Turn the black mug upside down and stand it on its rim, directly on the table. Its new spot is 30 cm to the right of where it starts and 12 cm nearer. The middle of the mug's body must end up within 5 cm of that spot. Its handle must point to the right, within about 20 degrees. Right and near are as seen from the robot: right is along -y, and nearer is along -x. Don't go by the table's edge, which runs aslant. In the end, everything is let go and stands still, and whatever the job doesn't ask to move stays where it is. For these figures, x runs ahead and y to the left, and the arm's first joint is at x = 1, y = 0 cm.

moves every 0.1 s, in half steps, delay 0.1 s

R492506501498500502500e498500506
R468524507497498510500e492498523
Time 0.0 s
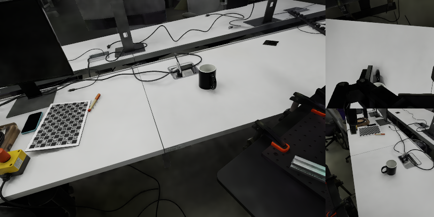C541 R548537390498598482405492469087e603437302

R435550513496496520500e482498550
R402582524492494531500e466500579
R382614534493494537500e446504605
R377646546495498537500e424512623
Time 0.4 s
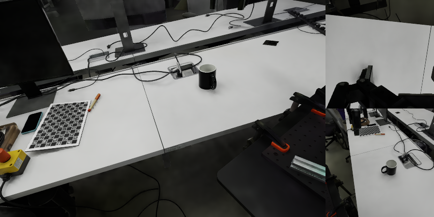C541 R536545391486597479408480468087e599437309

R388672557501504532500e398524629
R415692569510510521500e378536624
R452704580519512510500e361550614
R495704587530514496500e349562593
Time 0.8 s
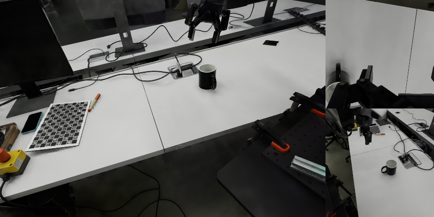C541 R521571399471594482410466471087e586441324

R538692593539514483500e343572567
R574666596544512472500e347578545
R596630594547510466500e359578524
R602592590545506464500e378572508
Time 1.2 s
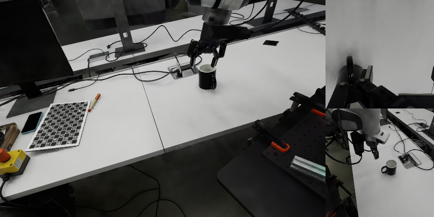C541 R527596409477597499406478474087e568449333

R589558579539504467500e402562498
R563530561530500475500e431546496
R532510544519498484500e457528495
R513500531511498493500
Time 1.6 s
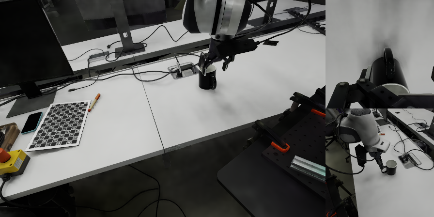C541 R541606417494598517403498474087e554457334

R502494524508498497500
R500492520506500500500
R499492518
R499492516
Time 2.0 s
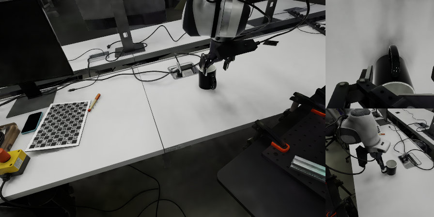C541 R541606419495598518403500474087e553458334

R499496512
R498498506
hold
hold
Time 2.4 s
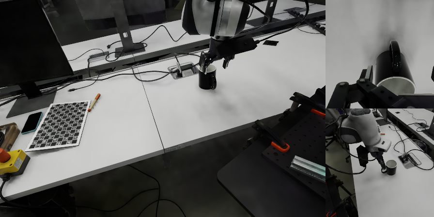C541 R541605420495598520403500474087e552458334

hold
hold
hold
hold
R499522508500498500463
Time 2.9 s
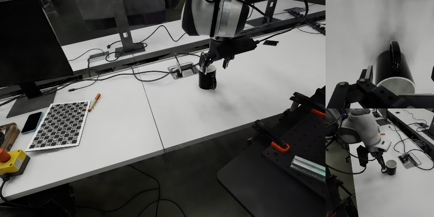C541 R541606420495598520404501474087e552459335

R497544514502498502463
R498566520502498500468
R498578524500500500478
R498572524500500500488
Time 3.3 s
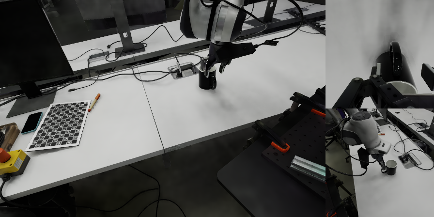C541 R541612422494598521404500473052e550463338

R496562522
R493542517
R493524513
R493512509
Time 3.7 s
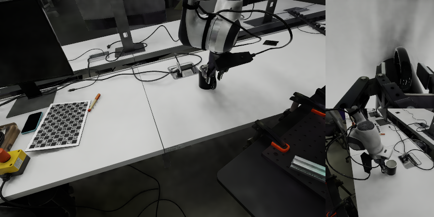C541 R542619424495598521404501473050e547468343

R493504507
R492502505500500502460
R494500502500500502460
R496500502500500502460
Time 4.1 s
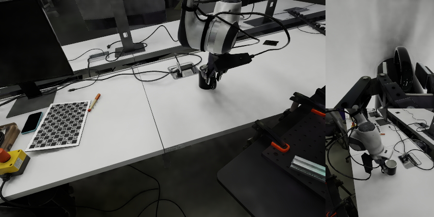C541 R541620424495598521404501473036e547469344

R498500500500500502464
R498500500500500500474
R498498500500500500484
R500498500500500500485
